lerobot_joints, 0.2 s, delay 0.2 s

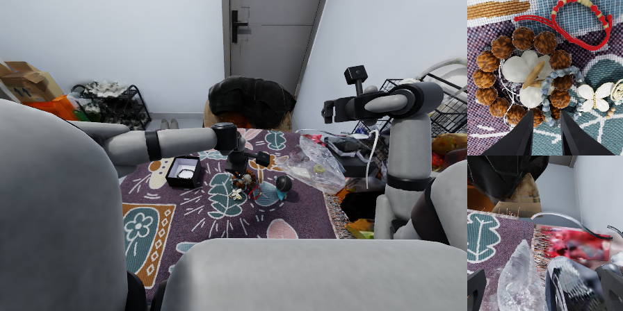R joints -7 24 19 -142 46 89 19, 551 -282 265, 82 -7 -57, 2 -99 16, 89. L joints -52 38 -70 -113 -10 50 -63, 444 38 60, -2 -14 -99, -98 20 -1, 21. Torso joints 558. Base. Camera 65 58 551, 70 1 -72, 1 -100 0
{"right_j1.pos": -7.5, "right_j2.pos": 24.4, "right_j3.pos": 19.4, "right_j4.pos": -141.5, "right_j5.pos": 46.1, "right_j6.pos": 89.1, "right_j7.pos": 19.3, "right_grip.pos": 99, "left_j1.pos": -52.1, "left_j2.pos": 38.0, "left_j3.pos": -69.8, "left_j4.pos": -112.8, "left_j5.pos": -9.7, "left_j6.pos": 49.9, "left_j7.pos": -63.3, "left_grip.pos": 23, "t1.pos": 558.2, "forward.pos": 0.0, "left.pos": 0.0, "turn_left.pos": 0.0}

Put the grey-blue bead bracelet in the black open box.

{"right_j1.pos": -7.5, "right_j2.pos": 24.4, "right_j3.pos": 19.4, "right_j4.pos": -141.5, "right_j5.pos": 46.1, "right_j6.pos": 89.1, "right_j7.pos": 19.3, "right_grip.pos": 99, "left_j1.pos": -51.6, "left_j2.pos": 37.7, "left_j3.pos": -70.0, "left_j4.pos": -112.3, "left_j5.pos": -9.9, "left_j6.pos": 49.9, "left_j7.pos": -63.1, "left_grip.pos": 24, "t1.pos": 558.2, "forward.pos": -0.1, "left.pos": 0.2, "turn_left.pos": 0.0}
